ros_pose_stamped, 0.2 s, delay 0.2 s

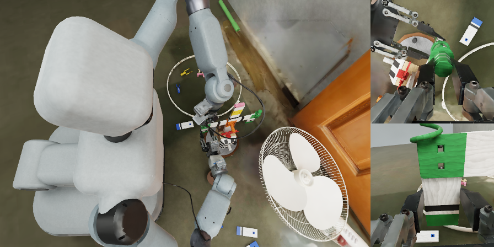R 270 191 272, -23 96 -14, 97 23 -2, 42. L 263 188 375, -8 -1 -100, -63 78 4, 18. Camera 159 -190 1290, 1 38 -93, 100 -3 0
right_pose: {position: {x: 0.2702, y: 0.1911, z: 0.2716}, orientation: {x: -0.474, y: -0.587, z: -0.402, w: 0.519}}
right_gripper: {position: 0.0417}
left_pose: {position: {x: 0.2627, y: 0.1878, z: 0.3752}, orientation: {x: 0.332, y: -0.942, z: -0.010, w: 0.037}}
left_gripper: {position: 0.0175}

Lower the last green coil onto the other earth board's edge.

right_pose: {position: {x: 0.2705, y: 0.1913, z: 0.2719}, orientation: {x: -0.474, y: -0.587, z: -0.402, w: 0.519}}
right_gripper: {position: 0.0000}
left_pose: {position: {x: 0.2629, y: 0.1886, z: 0.3747}, orientation: {x: 0.160, y: -0.986, z: -0.003, w: 0.037}}
left_gripper: {position: 0.0000}
